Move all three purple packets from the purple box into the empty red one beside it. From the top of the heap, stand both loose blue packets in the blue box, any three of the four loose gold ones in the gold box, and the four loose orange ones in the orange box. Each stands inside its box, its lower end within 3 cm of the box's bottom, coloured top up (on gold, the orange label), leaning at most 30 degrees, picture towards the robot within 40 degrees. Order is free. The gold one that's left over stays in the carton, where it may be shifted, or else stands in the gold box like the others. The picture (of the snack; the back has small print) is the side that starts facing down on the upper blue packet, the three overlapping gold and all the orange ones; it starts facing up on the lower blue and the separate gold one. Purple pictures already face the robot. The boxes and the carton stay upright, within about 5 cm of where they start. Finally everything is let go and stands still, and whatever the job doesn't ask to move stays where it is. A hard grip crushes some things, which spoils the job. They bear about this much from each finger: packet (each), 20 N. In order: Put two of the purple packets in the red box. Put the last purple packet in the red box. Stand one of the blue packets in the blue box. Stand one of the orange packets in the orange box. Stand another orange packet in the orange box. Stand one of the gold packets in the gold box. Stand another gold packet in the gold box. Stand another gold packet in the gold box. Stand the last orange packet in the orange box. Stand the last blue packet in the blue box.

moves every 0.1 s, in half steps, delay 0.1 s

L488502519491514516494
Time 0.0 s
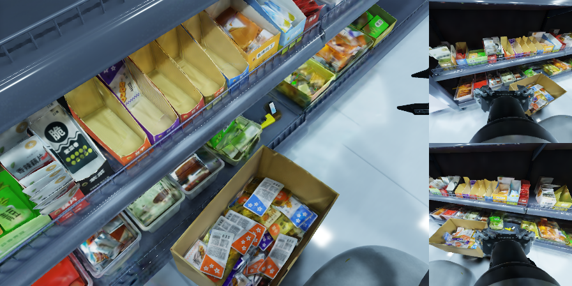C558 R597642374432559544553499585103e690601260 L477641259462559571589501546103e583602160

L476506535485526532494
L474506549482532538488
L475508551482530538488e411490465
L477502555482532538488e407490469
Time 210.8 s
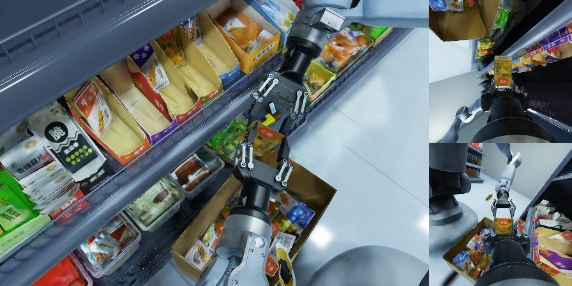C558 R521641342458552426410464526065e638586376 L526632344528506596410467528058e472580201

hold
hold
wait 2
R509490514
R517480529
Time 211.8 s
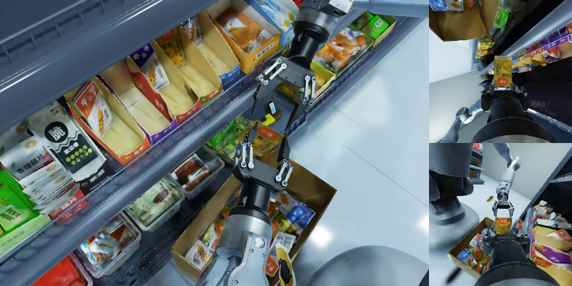C558 R525636349458552425410464525073e641583377 L526632344528506596410467528058e472579201

R552562544525496493500e523478505 L481460518494486489500
R551590530532492491500e518486501 L462420536485474478500
R546606515534486490500 L462388554489468474500
R539606514534486490500 L463390564490466472500
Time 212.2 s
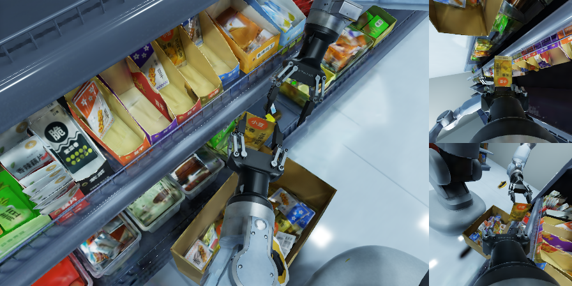C558 R535650358464567436408465515073e644580377 L519625348514513598404479517058e472578201

R526614507536482490500 L467414575490464472500
R513614498538478491500 L463424585492460473500e497542587
R489610485536472493500 L459452595489460476500e505556610
R476610481537470495500 L454470601488460478500
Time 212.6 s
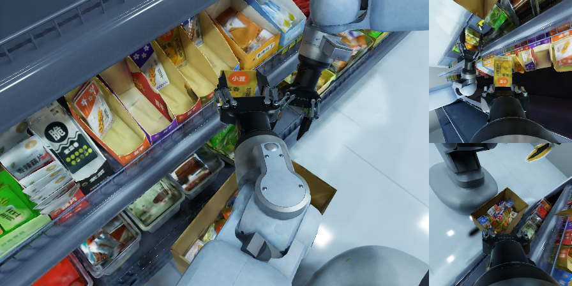C558 R538673361476585453405470493073e640584376 L509611363489522597401500489058e471581214

R459604471534466498500e427552482 L441498600487464485500
R460602466534464498500e422556475 L435514598485468492500
R461600459533460500500 L455514559490482496500
R470602459533460500500 L483498525
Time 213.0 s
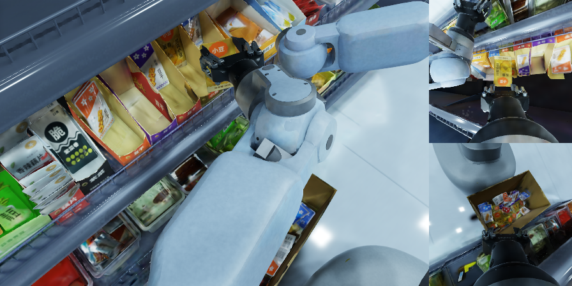C558 R530694356486595473411476462073e626593373 L499612381470534589406507465058e473588236

R488606460532460497500 L494496503e504508501
R501608460532458497500 L499496501e504508501
R517612464532460497500 L501496501
R530614467532462497500 L503496503
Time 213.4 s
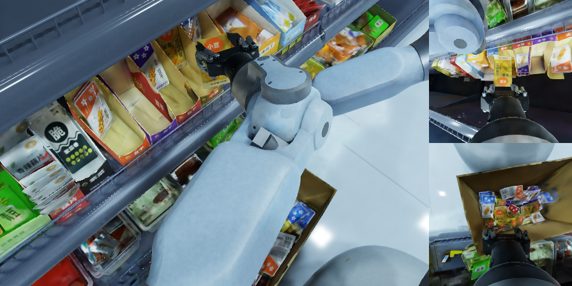C558 R526715349491599494426489433073e614601367 L498612383468535588407507464058e474589238

R526570478518478498500 L501496501
R515524489506494497500
R500500508
R500498508
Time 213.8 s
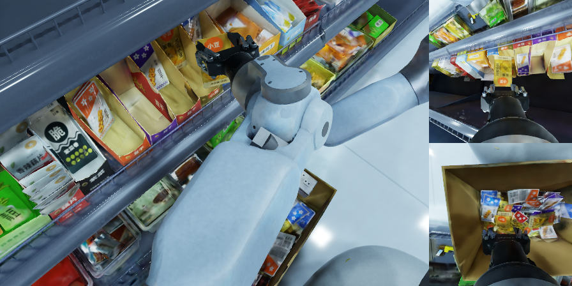C558 R530726345492600504436498423073e610606363 L498612383469535588407507464058e474589238

R499498504
R499498504
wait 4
R501506501
R504510501499500499500
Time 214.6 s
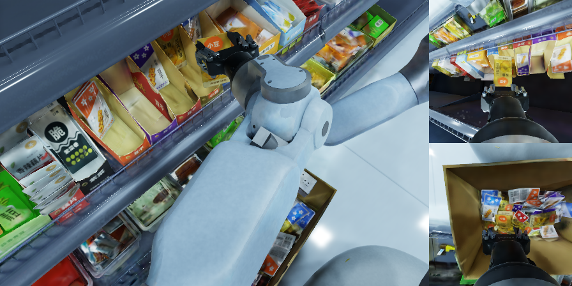C558 R530726346493600505436499423073e610606363 L498612383469535588407507464058e474589238

R504512498
R506514497497502500500
R505516494
R508516497
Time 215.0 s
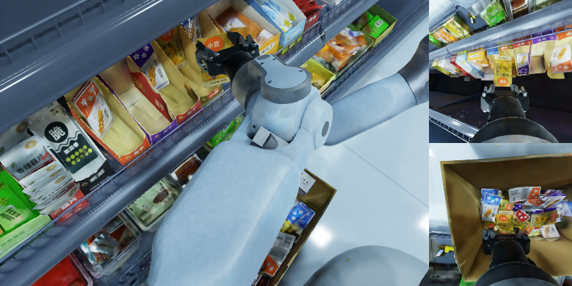C558 R530728346492600504435498424073e610606362 L498612383469535588407507464058e474589238

R506516497
R504516496
R505514494
R506514497e490498499
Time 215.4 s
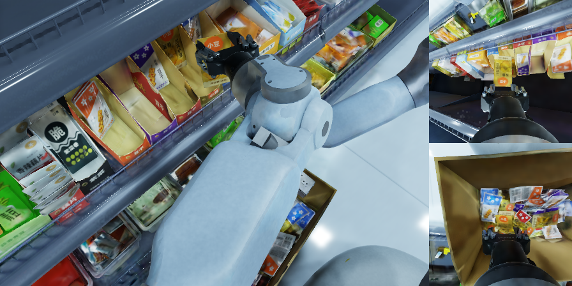C558 R530730347492600504435498424073e610607362 L498612383469535588407507464058e474589238

R503516494e486498498
R501512499
R500510500
R501514499
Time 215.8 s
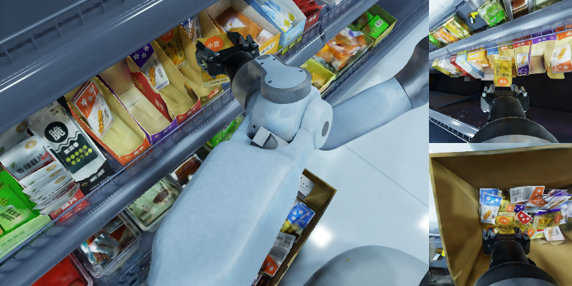C558 R530732346492600504435498424073e608607361 L498612383469535588407507464058e474589238

R500512497
R504508496
R506504497
R504504496
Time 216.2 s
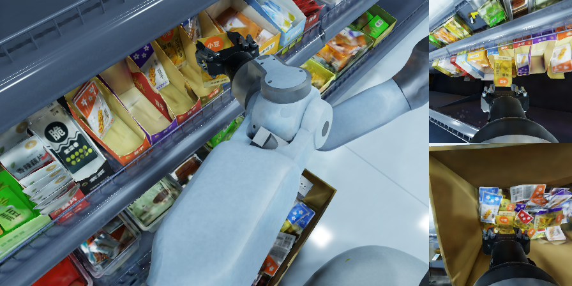C558 R530734347492600504435498424073e607607361 L498612383469535588407507464058e474589238

R504504496
R504504496
R504504496
hold
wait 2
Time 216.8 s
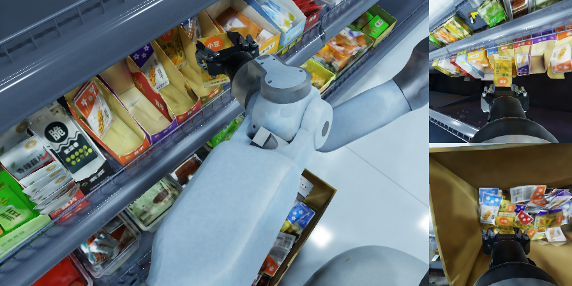C558 R530734346493600504435498424073e608607361 L498612383469535588407507464058e474588238

hold
R500500500500502500494 L483502522504516493500
R500500500500502500494 L468502544508534485500
R500500500500502500488 L432506539506526487500
R500498500500500500488 L436508534504518490500
R500500503501500499488 L457516526503508494500
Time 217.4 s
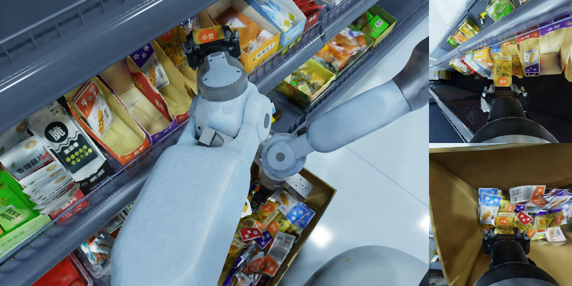C558 R530734346492600503434498425064e608607361 L495613390491533594403517485058e472585233

R502500504501500499491 L461520519
R503500506501500499494 L475522513
R503500506500500500495 L479524508
R503500506500500500495 L475526504
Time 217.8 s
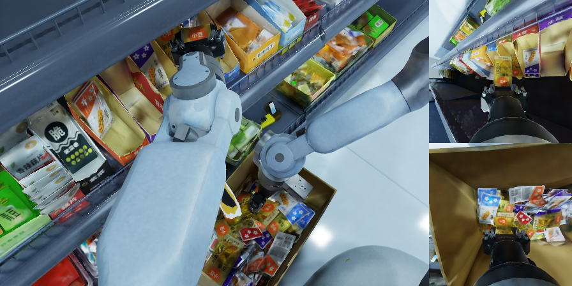C558 R530734345492600503435498424058e607607360 L489616393494532595403518487058e472585234

R502500504501500499505 L476524503
R502500504 L478530515497494506500
L476534529495488512500
L474530544492474512500
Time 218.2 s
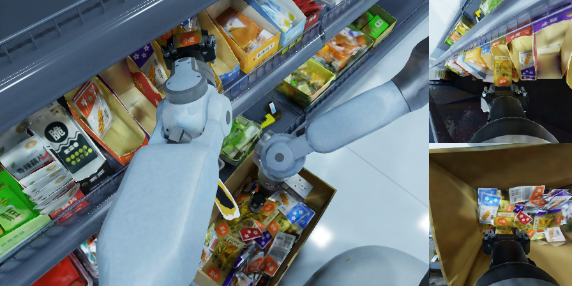C558 R530734345493600504435498424057e607607360 L485621396490532594402516484058e473587237

L461526549492462512500e535532580
L467520548493462510500e542534587
L467524543490462508500
Re495492506 L465522533492462506500
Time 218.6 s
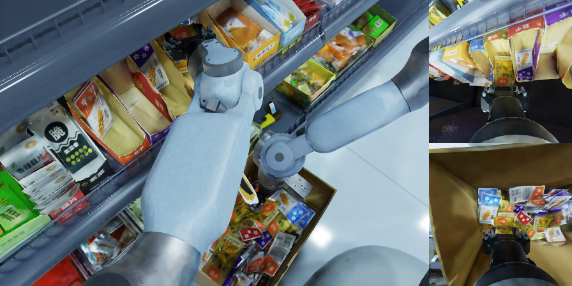C558 R530734345493600504435498424057e607607361 L479625405465536587408506461058e480592252

Re495492506 L470516527493464505500
L467516521494464503500
L469516523494464503500
L479510514496478502500
